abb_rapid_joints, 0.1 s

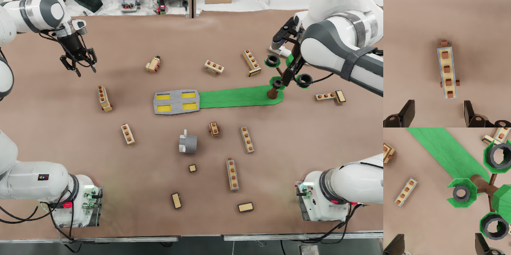R joints 16 -26 11 -134 3 104 -24, 352 -335 339, -6 -6 -100, 77 -64 -1, 86. L joints -1 18 -1 -107 -6 102 -14, 496 487 166, -46 -16 -87, 29 -96 2, 62. Camera -94 18 1032, 35 1 -94, -1 -100 -1
T_ROB_R: MoveAbsJ [15.6,-26.0,11.2,-133.5,3.4,104.2,-24.3], vmax, fine, tool0;
T_ROB_R: g_MoveTo 86.0;
T_ROB_L: MoveAbsJ [-0.7,18.5,-0.9,-107.5,-6.1,102.4,-13.8], vmax, fine, tool0;
T_ROB_L: g_MoveTo 62.4;

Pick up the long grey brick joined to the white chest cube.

T_ROB_R: MoveAbsJ [22.2,-25.9,15.4,-141.3,6.3,114.8,-30.2], vmax, fine, tool0;
T_ROB_L: MoveAbsJ [-0.2,28.1,-0.7,-103.1,-8.4,103.4,-16.6], vmax, fine, tool0;
T_ROB_L: g_MoveTo 61.7;
